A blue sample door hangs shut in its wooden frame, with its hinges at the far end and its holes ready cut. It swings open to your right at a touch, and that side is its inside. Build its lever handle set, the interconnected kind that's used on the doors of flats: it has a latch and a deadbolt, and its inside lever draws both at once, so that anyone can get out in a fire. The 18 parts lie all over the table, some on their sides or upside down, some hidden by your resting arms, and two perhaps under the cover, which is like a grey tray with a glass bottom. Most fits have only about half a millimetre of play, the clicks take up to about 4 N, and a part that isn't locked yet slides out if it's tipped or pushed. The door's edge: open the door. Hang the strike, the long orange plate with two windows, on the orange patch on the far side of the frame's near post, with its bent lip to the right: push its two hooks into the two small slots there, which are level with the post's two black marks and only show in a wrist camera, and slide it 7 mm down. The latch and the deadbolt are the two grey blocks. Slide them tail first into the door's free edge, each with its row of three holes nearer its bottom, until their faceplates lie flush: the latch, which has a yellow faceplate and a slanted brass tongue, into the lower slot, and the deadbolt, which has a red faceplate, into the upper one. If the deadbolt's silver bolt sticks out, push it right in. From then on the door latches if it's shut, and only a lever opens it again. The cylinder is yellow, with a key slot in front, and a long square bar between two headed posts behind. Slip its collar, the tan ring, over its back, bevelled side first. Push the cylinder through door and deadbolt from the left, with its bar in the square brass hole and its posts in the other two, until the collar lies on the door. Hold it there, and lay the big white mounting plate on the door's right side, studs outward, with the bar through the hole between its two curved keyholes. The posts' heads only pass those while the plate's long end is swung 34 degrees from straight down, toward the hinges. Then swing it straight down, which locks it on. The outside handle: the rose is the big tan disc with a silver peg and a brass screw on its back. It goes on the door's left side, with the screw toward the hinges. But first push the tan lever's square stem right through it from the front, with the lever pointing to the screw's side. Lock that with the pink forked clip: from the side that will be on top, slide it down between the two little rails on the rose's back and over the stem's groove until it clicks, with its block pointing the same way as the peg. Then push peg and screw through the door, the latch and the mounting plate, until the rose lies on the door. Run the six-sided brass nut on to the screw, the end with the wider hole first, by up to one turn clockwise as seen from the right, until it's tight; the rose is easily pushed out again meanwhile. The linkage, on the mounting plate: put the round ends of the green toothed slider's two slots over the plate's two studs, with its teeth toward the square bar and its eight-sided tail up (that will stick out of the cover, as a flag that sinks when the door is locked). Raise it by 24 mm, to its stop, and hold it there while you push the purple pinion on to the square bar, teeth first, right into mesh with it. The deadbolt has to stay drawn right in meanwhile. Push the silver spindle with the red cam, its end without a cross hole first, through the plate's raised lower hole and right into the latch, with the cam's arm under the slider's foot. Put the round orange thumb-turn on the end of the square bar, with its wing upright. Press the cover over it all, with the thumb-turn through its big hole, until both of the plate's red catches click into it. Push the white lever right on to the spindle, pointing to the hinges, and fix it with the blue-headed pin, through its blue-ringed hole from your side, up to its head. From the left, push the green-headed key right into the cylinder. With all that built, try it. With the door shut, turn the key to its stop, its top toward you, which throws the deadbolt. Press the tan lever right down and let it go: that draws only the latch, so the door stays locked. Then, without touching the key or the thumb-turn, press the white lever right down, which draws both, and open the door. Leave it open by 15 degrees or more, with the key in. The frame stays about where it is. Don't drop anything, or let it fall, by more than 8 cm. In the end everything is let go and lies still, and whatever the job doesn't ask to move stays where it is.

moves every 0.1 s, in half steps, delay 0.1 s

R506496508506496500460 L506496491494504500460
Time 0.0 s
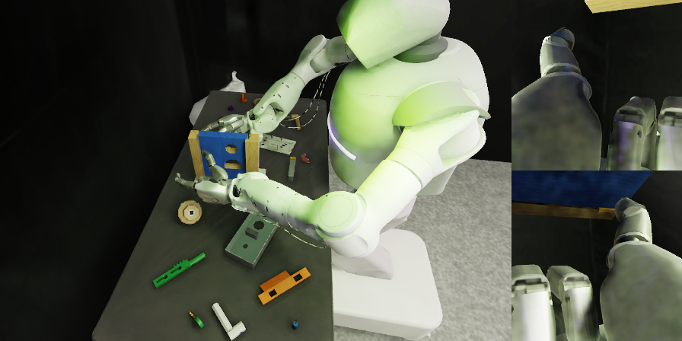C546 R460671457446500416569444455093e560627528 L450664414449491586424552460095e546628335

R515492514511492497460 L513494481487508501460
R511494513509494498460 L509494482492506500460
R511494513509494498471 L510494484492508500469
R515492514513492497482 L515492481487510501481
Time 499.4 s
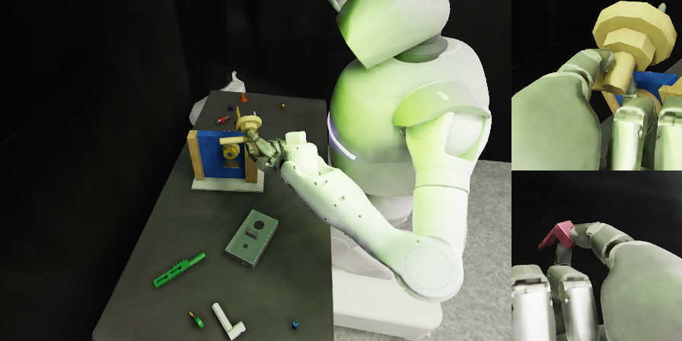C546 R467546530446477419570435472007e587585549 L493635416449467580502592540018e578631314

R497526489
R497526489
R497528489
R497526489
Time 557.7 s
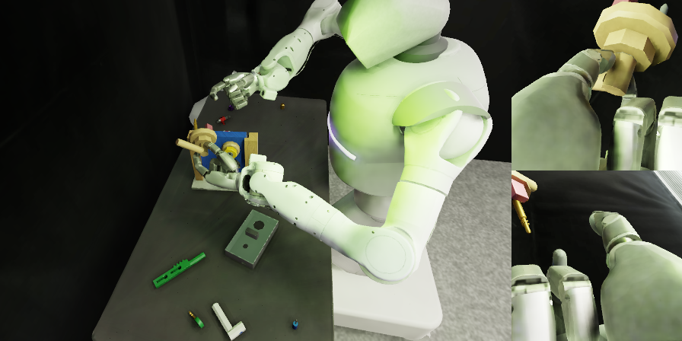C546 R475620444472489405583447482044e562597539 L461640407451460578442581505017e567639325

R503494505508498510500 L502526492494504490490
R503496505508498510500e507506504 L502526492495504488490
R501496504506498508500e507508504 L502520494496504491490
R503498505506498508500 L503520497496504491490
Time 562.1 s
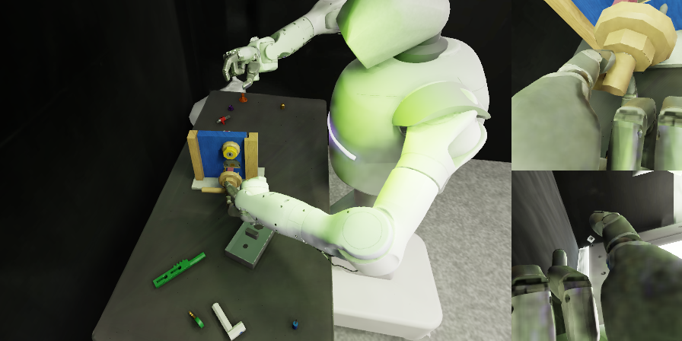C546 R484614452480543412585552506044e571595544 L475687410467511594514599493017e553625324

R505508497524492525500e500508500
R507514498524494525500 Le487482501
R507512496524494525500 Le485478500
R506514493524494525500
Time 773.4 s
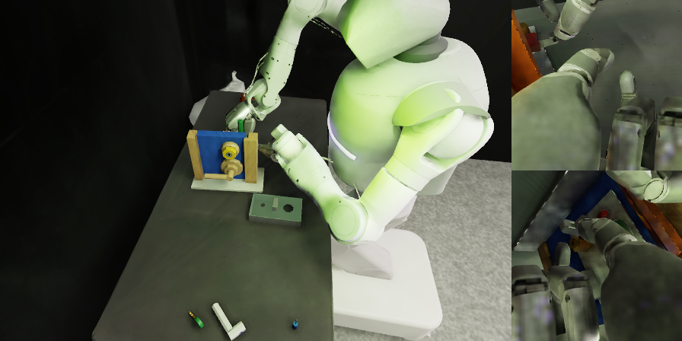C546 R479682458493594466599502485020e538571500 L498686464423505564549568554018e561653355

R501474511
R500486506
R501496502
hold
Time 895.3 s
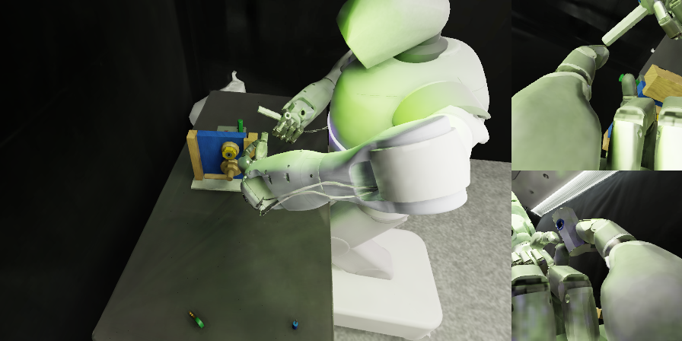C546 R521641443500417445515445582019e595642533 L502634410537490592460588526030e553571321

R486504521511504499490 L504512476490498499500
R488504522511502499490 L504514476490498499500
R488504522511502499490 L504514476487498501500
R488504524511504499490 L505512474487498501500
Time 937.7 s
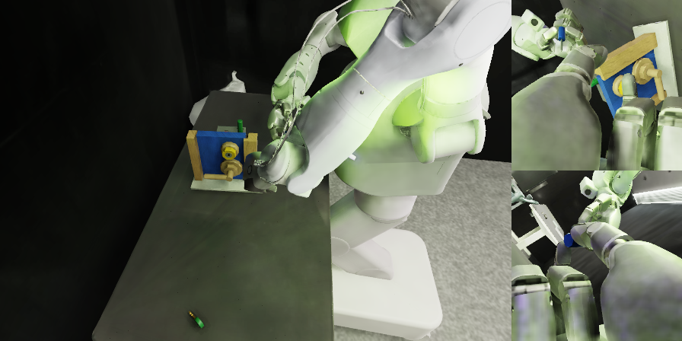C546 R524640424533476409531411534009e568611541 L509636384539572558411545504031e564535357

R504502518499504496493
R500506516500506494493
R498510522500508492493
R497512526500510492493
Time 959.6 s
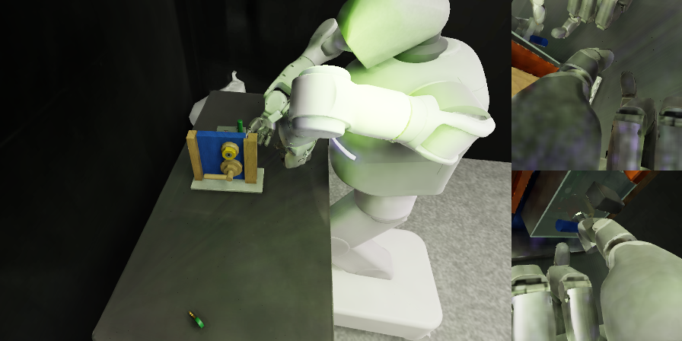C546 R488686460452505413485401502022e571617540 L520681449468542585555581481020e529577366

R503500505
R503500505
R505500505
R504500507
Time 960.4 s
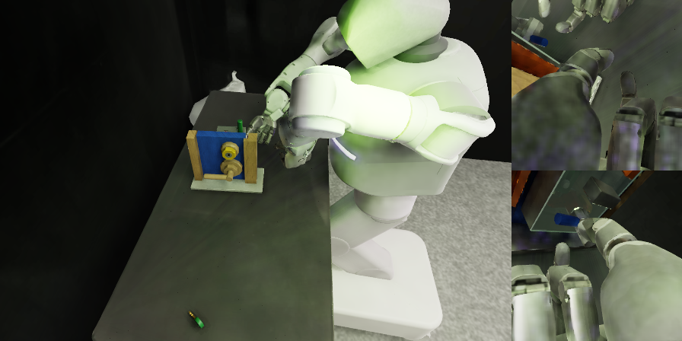C546 R489686463452505413485401502022e572616541 L520681449468542585555581481020e529577366

R505502505
hold
hold
hold
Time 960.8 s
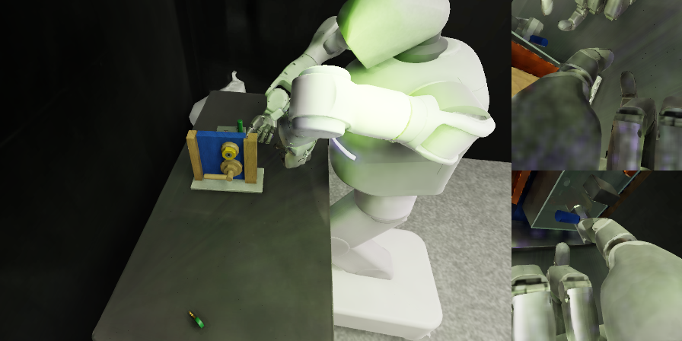C546 R490686464452505413485401502022e573616542 L520681449468542585555581481020e529577366

hold
L499500489498502501510
L495500478495502505510
L495498472494504507505
L495498474494504507500
L494500476494502507500
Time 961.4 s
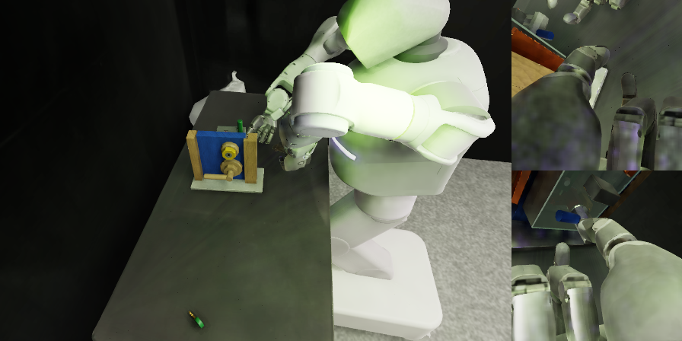C546 R490686464452505413485401502022e573616542 L519680444469544584552582477028e529575365

L495500474494504507500
L495500472494504507500
L493498471494504507500
L493498473494504507500
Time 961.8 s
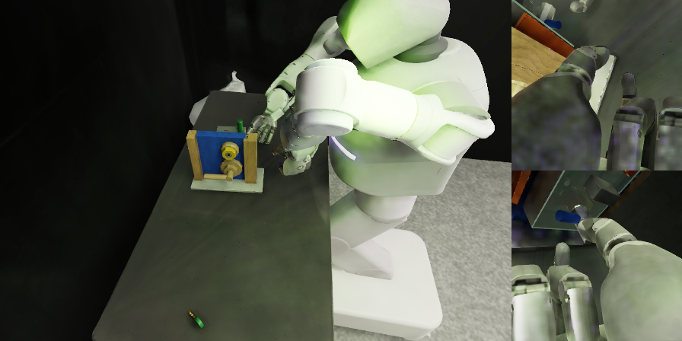C546 R490686464452505413485401502022e573616542 L518680439469546583547584472028e530572363

L495500474494504507500
L495500478495502505500
L495500478495502505500e504498485
L495500474494504507500e505496483
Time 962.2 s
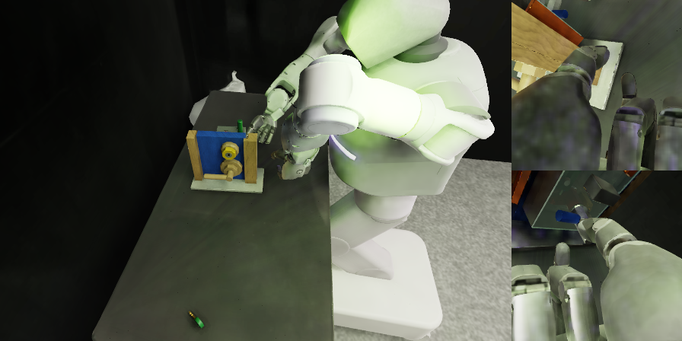C546 R490686464452505413485401502022e573616542 L516680433468548582543584467028e531570361

L495500472494504507500
L495498472494504507500
L495498472494504507500
L493500471494504507500
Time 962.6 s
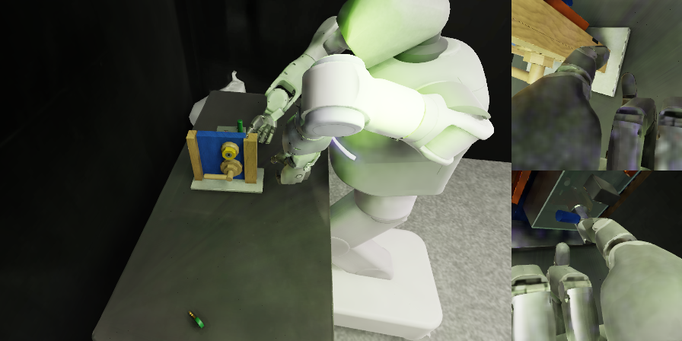C546 R490686464452505413485401502022e573616542 L515680428469550581538585462028e532569359

L493500471494504509500
L495500478496502507500
L495498480497502505500
L494498476494504507500
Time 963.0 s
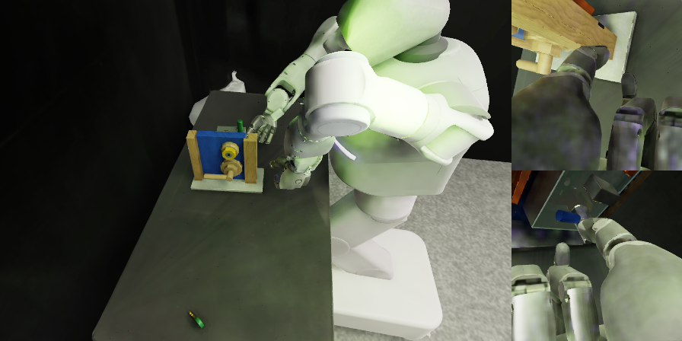C546 R490686464452505413485401502022e573616542 L514680423468551580533585459028e533567357

L495500472494504507500
L495500472494504507500
L495498474494504507500
L495498474494504507500
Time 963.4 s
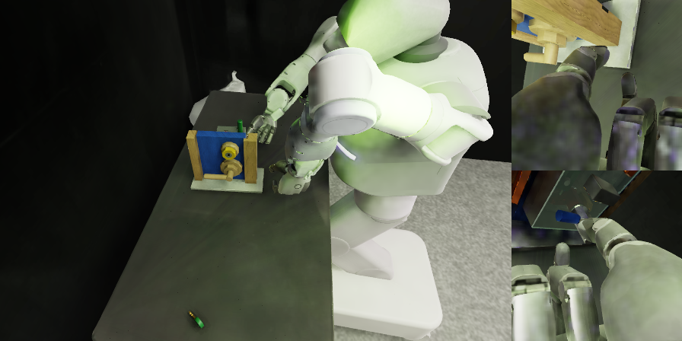C546 R490686464452505413485401502022e573616542 L513680416468553578527584454028e535565356

L495500472494504507500e507498483
L495500478495502505500e504500485
L495500478495502505500
L494500476494504507500
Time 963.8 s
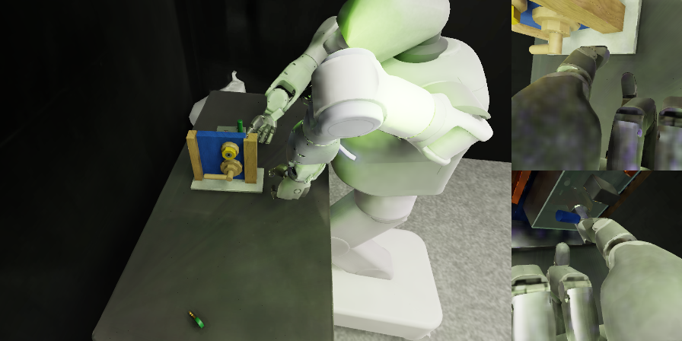C546 R490686464452505413485401502022e573616542 L512680411467555577522583449028e536564354

L493500473494504507500
L493498471494504507500
L495498472496504507500
L495500474496504507500
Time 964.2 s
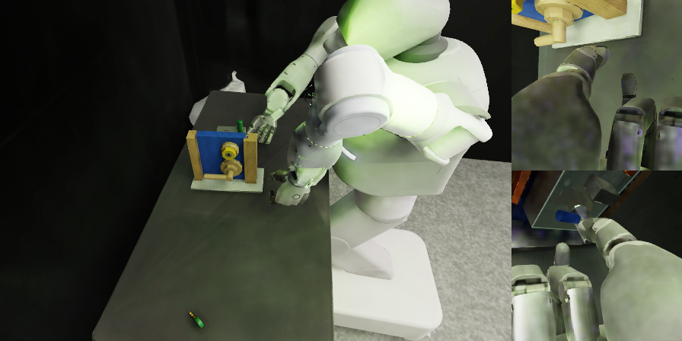C546 R490686464452505413485401502022e573616542 L511680405467557575516582445028e537563353

L495500474494504507500
L495498478495502505500
L494500478495502505500
L492500475494504507500
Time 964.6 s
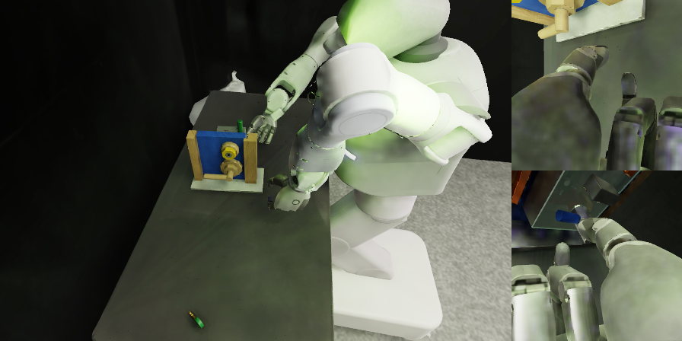C546 R490686464452505413485401502022e573616542 L510680400466558574512580442028e538562352

L493500473494504507500
L495500474494504507500e507500483
L495500474494504507500e505502481
L493500471494504507500
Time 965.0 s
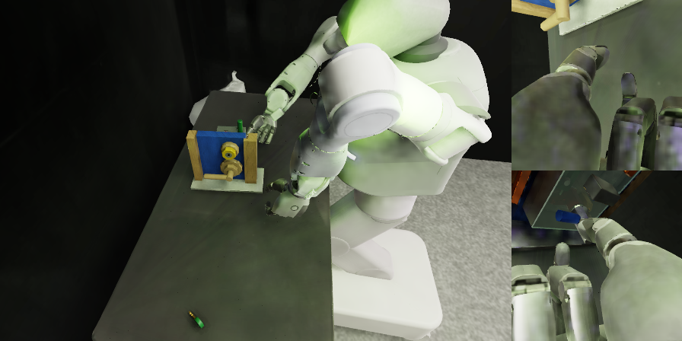C546 R490686464452505413485401502022e573616542 L508680395465560572506578438028e539561350

L493500471494504507500
L495500478497504505500
L494500478497504505500
L492500475494504507500
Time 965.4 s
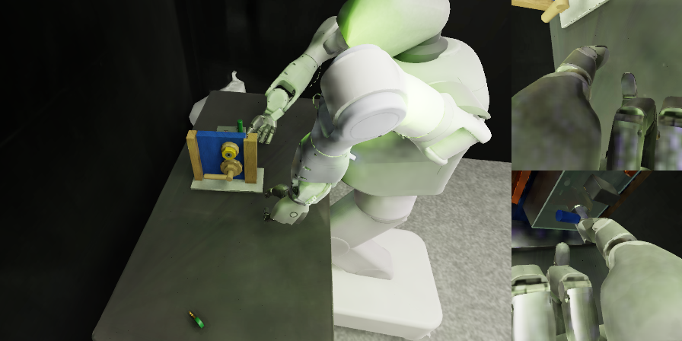C546 R490686464452505413485401502022e573616542 L507681389465561571500576435028e540561348

L493500473494504507500e507502481
L493500473494504507500e508504477
L493500473495504505500
L493500473495504505500
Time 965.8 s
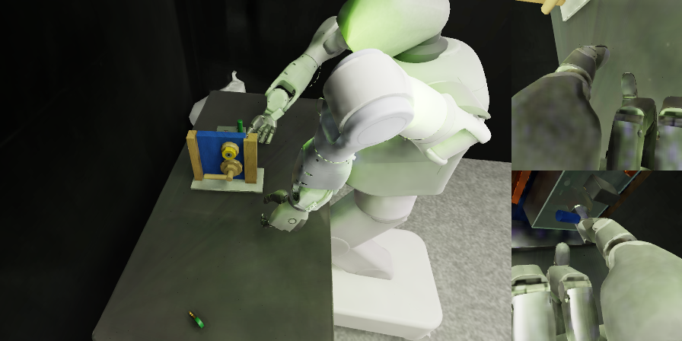C546 R490686464452505413485401502022e573616542 L506681383464563569495573432028e541561346

L493500473494504507500
L492500475494504507500e508506477
L492500475495504505500e510508472
L491502473497504505500
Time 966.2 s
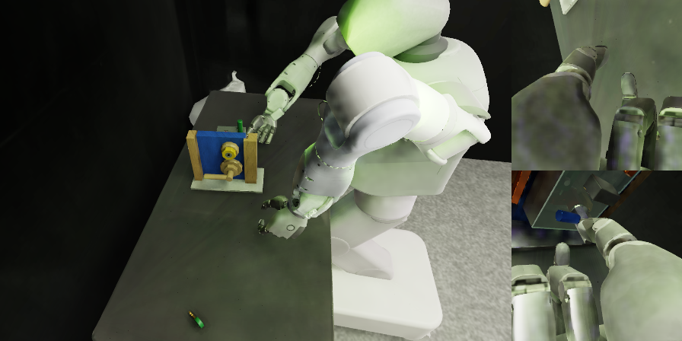C546 R490686464452505413485401502022e573616542 L504681378464564568489569429028e542561343

L491502471494504507500
L493502473494504507500
L493502473495504505500e511506476
L493500473495504505500e515508469
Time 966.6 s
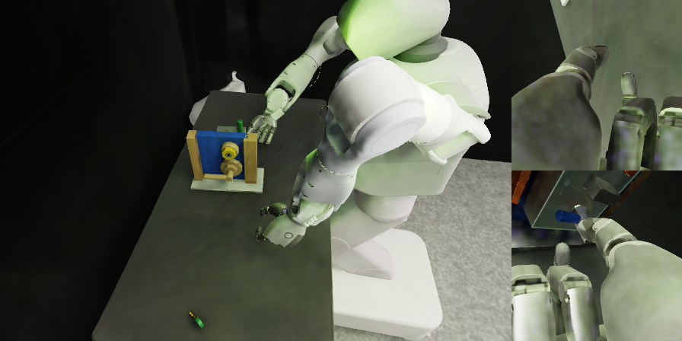C546 R490686464452505413485401502022e573616542 L502681372463565566484566426028e542562341

L491500473495504505500
L492502475495504505500
L492502475494504507500
L491502473494506507500e514510471
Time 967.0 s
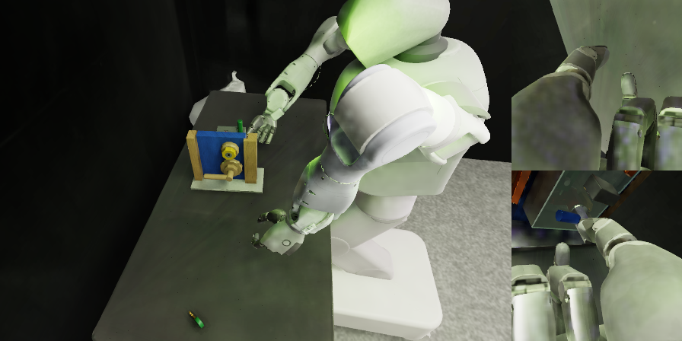C546 R490686464452505413485401502022e573616542 L501681366462566565479562424028e544563337

L491502473495506505500e518512463
L491502473495502505500
L491502473495504505500
L493502473495506505500
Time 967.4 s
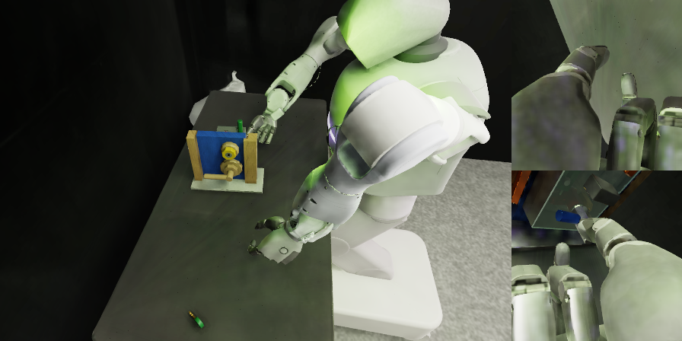C546 R490686464452505413485401502022e573616542 L499682361462568563474558423028e546565332

L493502473495504505500e515510473
L492502475495504505500e519512468
L490500475495504505500
L491502473495504505500
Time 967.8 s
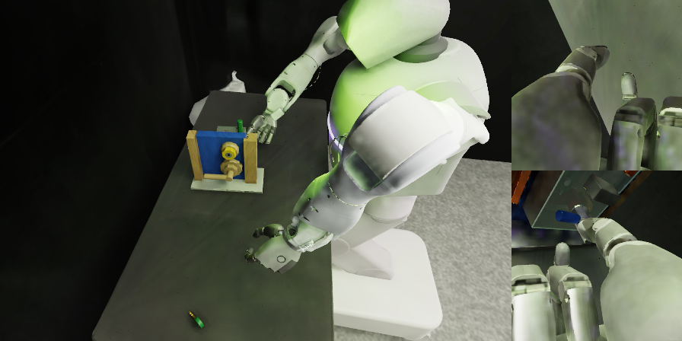C546 R490686464452505413485401502022e573616542 L497682355462569562469553421028e549566329

L490502475495504505500e511510480
L490502475495506505500e515512475
L489502472495504505500
L491504473495504505500
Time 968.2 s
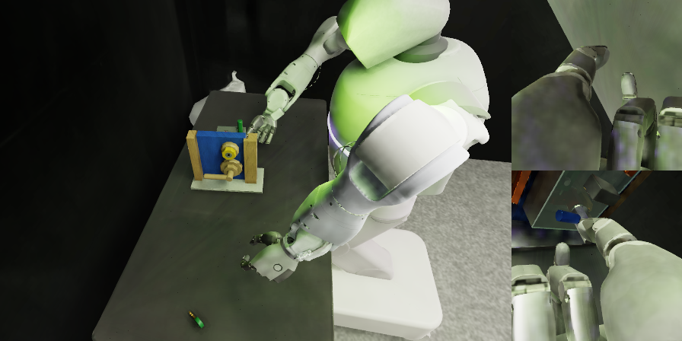C546 R490686464452505413485401502022e573616542 L495683350462570560464548420028e550568326

L492502475495506505500
L492502475495504505500e513510481
L490504475495504505500e517514475
L489504472497504505500
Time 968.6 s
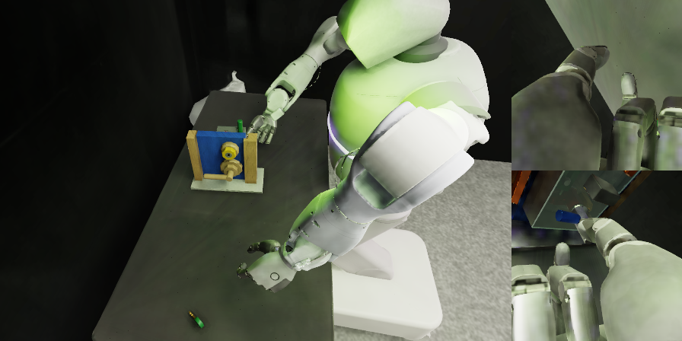C546 R490686464452505413485401502022e573616542 L493683344461571558459544420028e551569324

L490504475497506503500
L490502475495506503500
L490502475495504505500e512512485
L490504475495504505500e516514479
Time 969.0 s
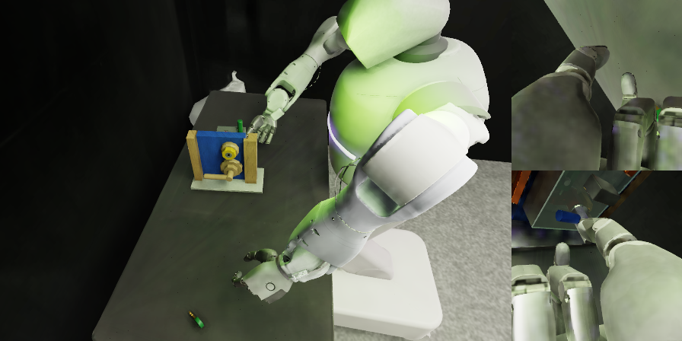C546 R490686464452505413485401502022e573616542 L490684339461572558455540420028e552571322

L491504473495504505500
L490504475495506505500
L490504477495506503500
L490504477495506503500e512514485
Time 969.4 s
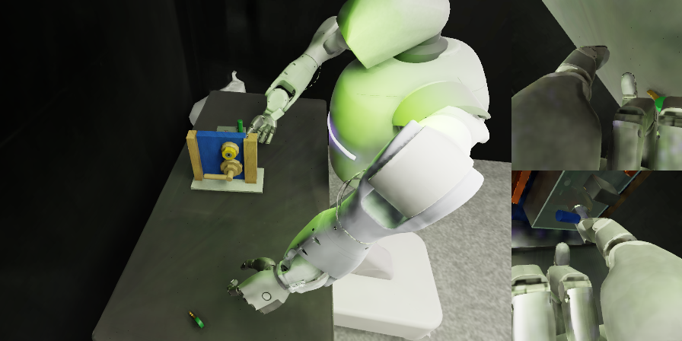C546 R490686464452505413485401502022e573616542 L488684334461573556451535420028e554573320

L488504476495506505500e515516481
L488504474497504505500
L488504476497504503500
L488504476495506503500
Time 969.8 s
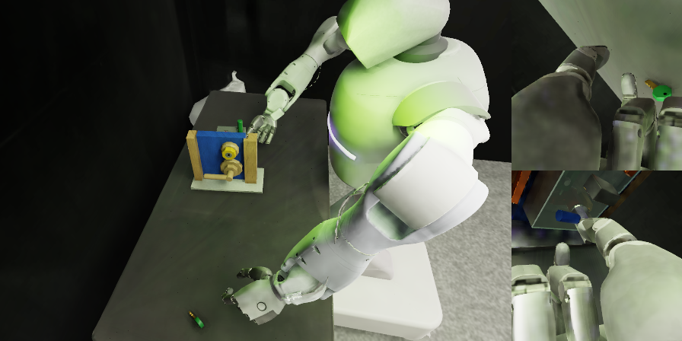C546 R490686464452505413485401502022e573616542 L485685328461574555446530421028e556576317

L490504477495506503500
L490504477495506503500e515518483
L488506476497506503500e517522482
L486508476497504503500
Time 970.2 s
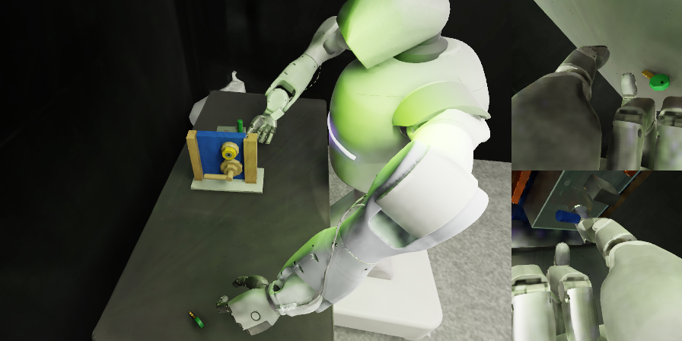C546 R490686464452505413485401502022e573616542 L483686323461575554442526423028e556579316

L485506477497506503500
L487506478497508503500
L487508478496508501500
L485508477496506501500e509522490
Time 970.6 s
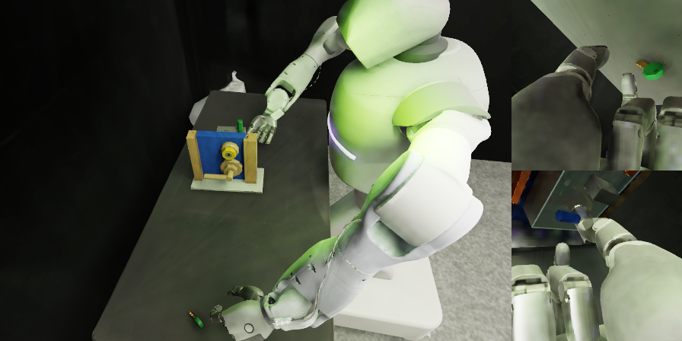C546 R490686464452505413485401502022e573616542 L480687318462575554438523425028e556583315

L485506479497506503500e512524487
L488508476497504503500
L484508483498508499500
L481510487501508498500
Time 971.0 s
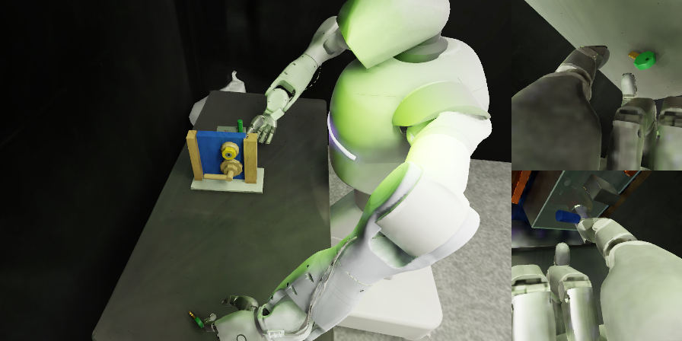C546 R490686464452505413485401502022e573616542 L476689313463576554434520427028e557587314

L480510489501508498500e498528499
L482510489501508498500e501528498
L487510488
L487508493500506500500
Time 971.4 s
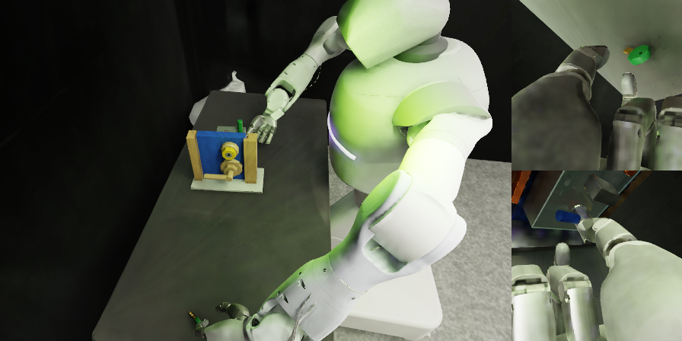C546 R490686464452505413485401502022e573616542 L472691310467576556431520431028e555592315

L487506493500506500500
L487508493501504498500
L489506495501504498500
L492504498e507518496
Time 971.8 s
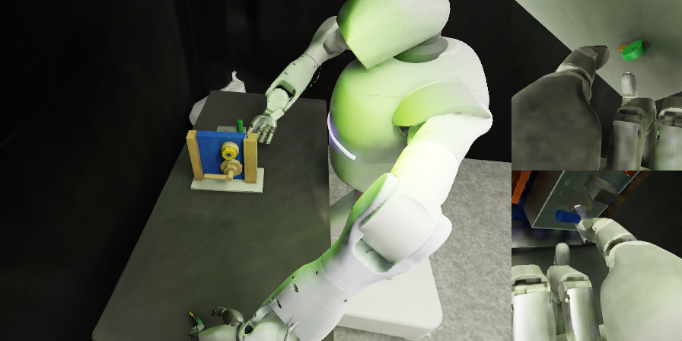C546 R490686464452505413485401502022e573616542 L470692308469576557428521434028e553596316

L492504498500502500500e510518492
L494506492500502500500
L493506496502504499500
L494504498
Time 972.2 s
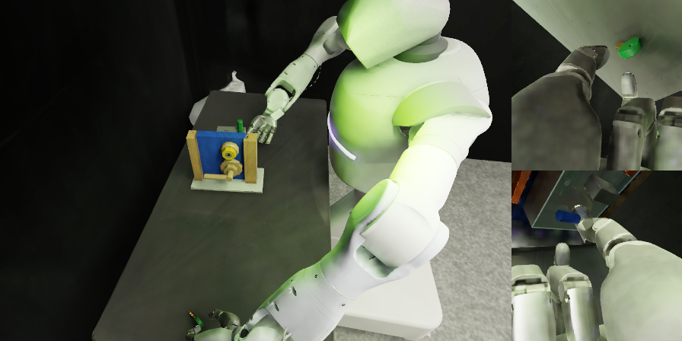C546 R490686464452505413485401502022e573616542 L468693308470576557427521435028e553599316

L494504498
L494502498500502500500
L494502498
L494504498501504498500e504516499
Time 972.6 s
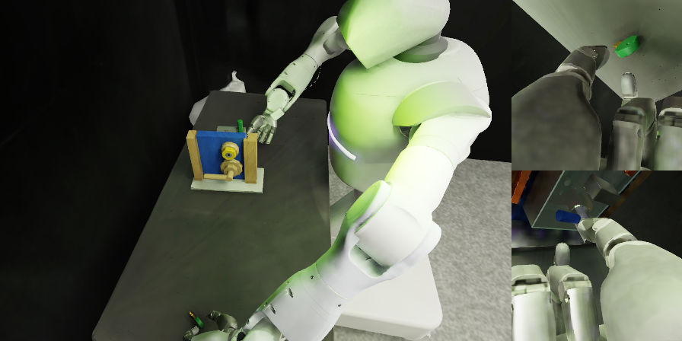C546 R490686464452505413485401502022e573616542 L467694307472576558426521436028e552601317

L494504500e505518497
L495504495
L495504497500502500500
L494504498
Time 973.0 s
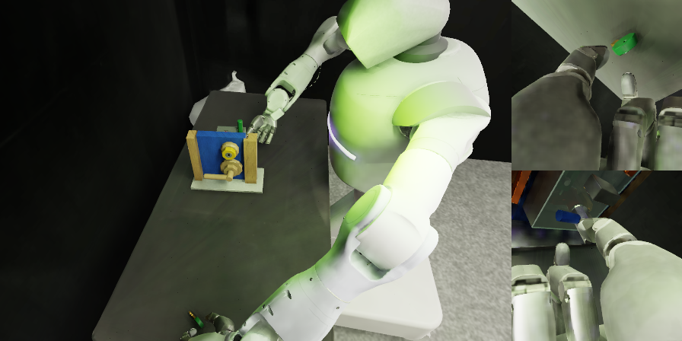C546 R490686464452506413485401502022e573616542 L466694306473576559425522438028e552604317

L494504500501502498500
L494502500
L496502501
hold
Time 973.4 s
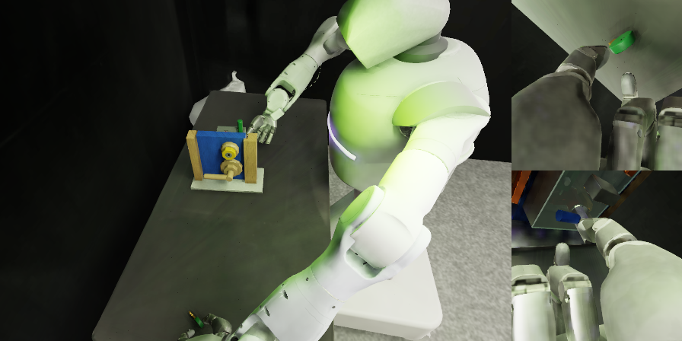C546 R490686464452506413485401502022e573616542 L464695306475577559424523439028e551606319

Le507508496
Le507508496
hold
hold
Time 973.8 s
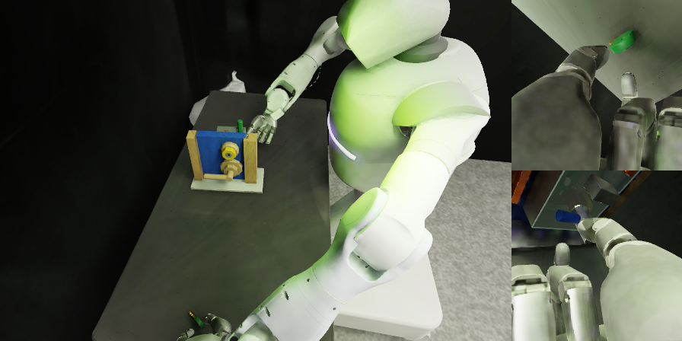C546 R490686464452506413485401502022e573616542 L464695306475576559424522439028e552607318

hold
L496508507502502501500
L494518515
L497514512
L495512511
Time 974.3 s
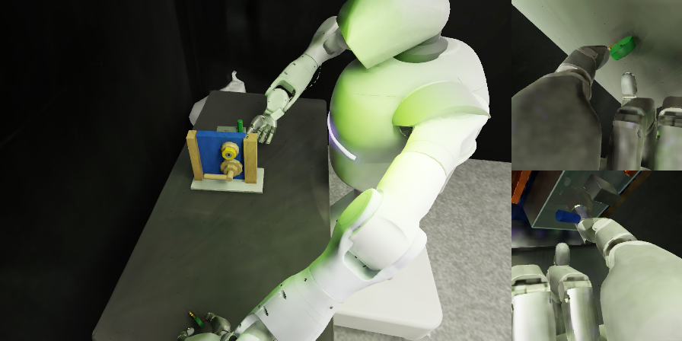C546 R490686464452506413485401502022e573616542 L464697308475576560424523440028e551609320

L492518514
L494514513
L497512512
L495512511
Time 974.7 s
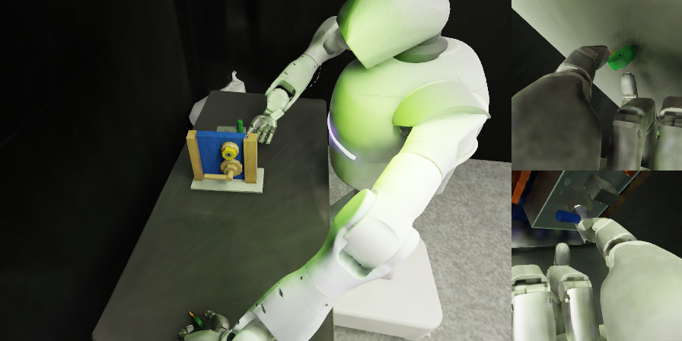C546 R490686464452506413485401502022e573616542 L463700310475576560424523440028e550612322

L495512511e503520505
L496510509e505520503
L499506502500502500471
L500502500500502500471
